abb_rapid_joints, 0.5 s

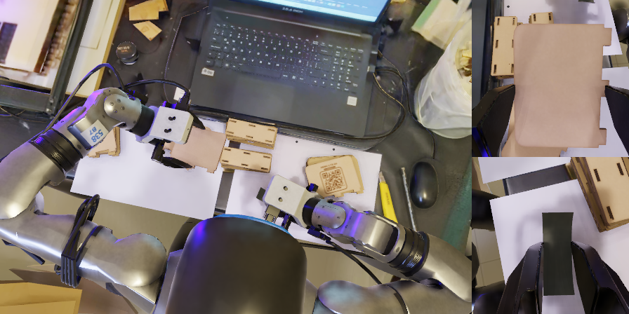R joints -42 -68 41 -54 70 55 1, 151 -41 58, 11 61 -79, 98 -21 -3, 21. L joints -77 97 -80 -15 -55 1 -60, 212 124 107, -8 -73 -68, -100 9 3, 71. Camera 103 27 761, 16 3 -99, 21 -98 1
T_ROB_R: MoveAbsJ [-41.8,-68.3,41.4,-54.4,70.0,55.3,1.4], vmax, fine, tool0;
T_ROB_R: g_MoveTo 21.5;
T_ROB_L: MoveAbsJ [-77.3,96.7,-79.8,-15.0,-55.0,1.1,-60.3], vmax, fine, tool0;
T_ROB_L: g_MoveTo 71.2;

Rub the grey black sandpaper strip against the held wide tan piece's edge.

T_ROB_R: MoveAbsJ [-30.7,-76.3,34.5,-48.6,59.0,32.6,19.1], vmax, fine, tool0;
T_ROB_R: g_MoveTo 7.1;
T_ROB_L: MoveAbsJ [-75.3,94.1,-80.4,-17.1,-57.8,-1.0,-55.3], vmax, fine, tool0;
T_ROB_L: g_MoveTo 56.1;
